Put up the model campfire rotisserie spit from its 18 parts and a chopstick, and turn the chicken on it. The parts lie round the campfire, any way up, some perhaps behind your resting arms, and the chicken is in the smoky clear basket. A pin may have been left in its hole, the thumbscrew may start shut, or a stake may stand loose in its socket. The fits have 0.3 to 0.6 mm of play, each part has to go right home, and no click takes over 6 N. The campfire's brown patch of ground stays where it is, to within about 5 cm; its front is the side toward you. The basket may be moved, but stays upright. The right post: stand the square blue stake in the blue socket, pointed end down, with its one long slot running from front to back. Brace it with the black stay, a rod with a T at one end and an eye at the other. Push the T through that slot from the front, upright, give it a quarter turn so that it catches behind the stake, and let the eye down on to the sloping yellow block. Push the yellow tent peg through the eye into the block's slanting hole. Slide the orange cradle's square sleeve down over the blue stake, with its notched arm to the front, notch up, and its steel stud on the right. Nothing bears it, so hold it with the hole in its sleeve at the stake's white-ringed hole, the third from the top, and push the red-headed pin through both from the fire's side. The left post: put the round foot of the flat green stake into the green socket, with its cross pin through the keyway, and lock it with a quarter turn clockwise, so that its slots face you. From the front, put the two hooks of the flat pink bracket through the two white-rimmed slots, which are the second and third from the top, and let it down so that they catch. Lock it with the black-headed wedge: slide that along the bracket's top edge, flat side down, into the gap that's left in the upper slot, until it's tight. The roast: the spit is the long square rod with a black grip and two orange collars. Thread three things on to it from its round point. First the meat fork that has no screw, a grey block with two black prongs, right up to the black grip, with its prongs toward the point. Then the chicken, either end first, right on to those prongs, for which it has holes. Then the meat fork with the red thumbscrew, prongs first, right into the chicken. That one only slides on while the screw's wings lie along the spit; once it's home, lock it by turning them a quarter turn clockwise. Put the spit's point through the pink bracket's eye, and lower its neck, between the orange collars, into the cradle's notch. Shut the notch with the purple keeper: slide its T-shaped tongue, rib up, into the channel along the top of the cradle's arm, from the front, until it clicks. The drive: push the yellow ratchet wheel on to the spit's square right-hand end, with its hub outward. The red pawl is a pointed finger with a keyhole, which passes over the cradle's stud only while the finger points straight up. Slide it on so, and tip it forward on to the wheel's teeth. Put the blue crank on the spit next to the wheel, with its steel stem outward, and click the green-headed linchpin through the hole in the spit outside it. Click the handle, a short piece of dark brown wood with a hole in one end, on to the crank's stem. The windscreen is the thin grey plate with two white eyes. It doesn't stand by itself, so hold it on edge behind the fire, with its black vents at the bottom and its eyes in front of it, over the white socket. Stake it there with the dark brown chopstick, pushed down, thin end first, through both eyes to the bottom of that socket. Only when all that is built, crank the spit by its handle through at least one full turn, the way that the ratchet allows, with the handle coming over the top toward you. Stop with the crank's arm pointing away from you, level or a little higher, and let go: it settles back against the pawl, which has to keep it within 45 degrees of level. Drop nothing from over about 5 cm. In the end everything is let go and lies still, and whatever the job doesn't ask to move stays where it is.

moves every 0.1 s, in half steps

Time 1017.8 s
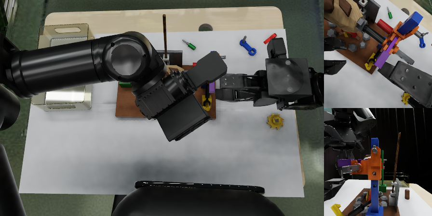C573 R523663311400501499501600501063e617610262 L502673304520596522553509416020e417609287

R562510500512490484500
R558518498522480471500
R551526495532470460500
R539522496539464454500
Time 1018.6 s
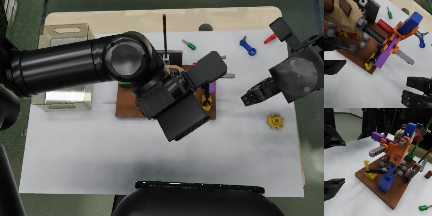C573 R543675307428564473544572555063e616598263 L502673304520596522553509416020e417609287

R526518492540460452500
R531522490540460452500
R535526486538458451500
R543532483538458451500
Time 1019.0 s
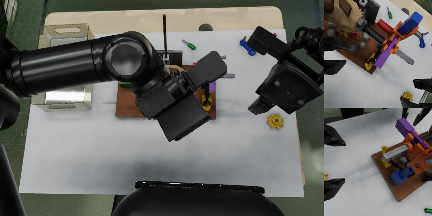C573 R551681306464591480543535583063e614592264 L502673304520596522553509416020e417609287

R549538481538460451500
R562550476531466457500
R572560469527468462500e515520487
R570558468516480474500e524530476
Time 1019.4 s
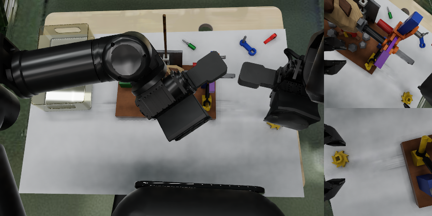C573 R564691304496600498527503596063e615591263 L502673304520596522553509416020e417609287

R554554465505490489500
R532532479
R509514486
R498502495
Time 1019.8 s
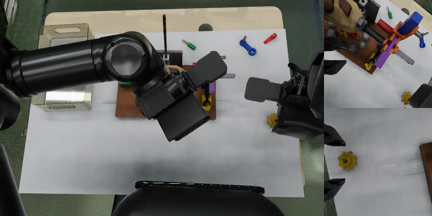C573 R570696300500600500525500597063e618594260 L502673304520596522553509416020e417609287

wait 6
R498514499
R499528497500498500500
R502536496
R502538496
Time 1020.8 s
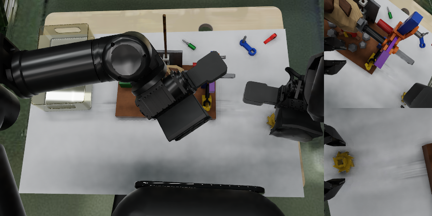C573 R569701300499600500524500597063e618596260 L502673304520596522553509416020e417609287

R501532498
R501524498
R502512501
R502506501
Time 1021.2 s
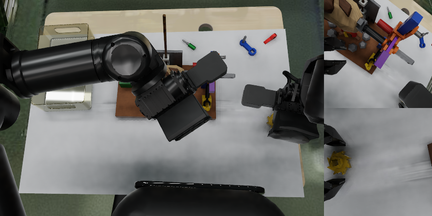C573 R569704300499600500524501597063e617598261 L502673304520596522553509416020e417609287

hold
hold
hold
R499500502501500498460
R499500502501500498460
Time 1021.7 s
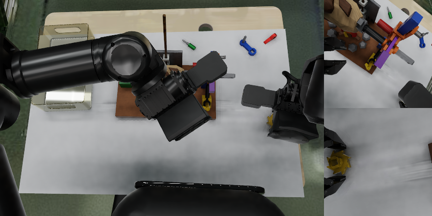C573 R570705300500600500524500597049e617598262 L502673304520596522553509416020e417609287

R500500500500500500460
R498498499500500500460
R500496500500500500460
R500498500500500500460
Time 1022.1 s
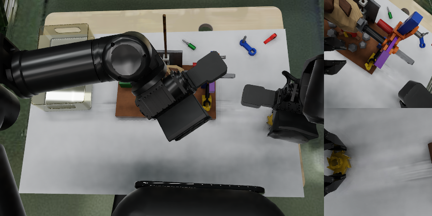C573 R569705300500600500524500597046e617598262 L502673304520596522553509416020e417609287

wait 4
R498480499499500502490
R497462501497502501490
R489458499490512507490
R479462497485520513490
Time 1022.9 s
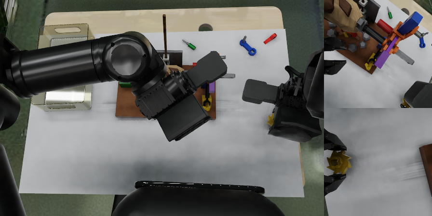C573 R567699298496600494529507596046e617596261 L502673304520596522553509416020e417609287

R464478497476532520490
R449490492465540528490
R436494495460544534490
R435490498461546537490
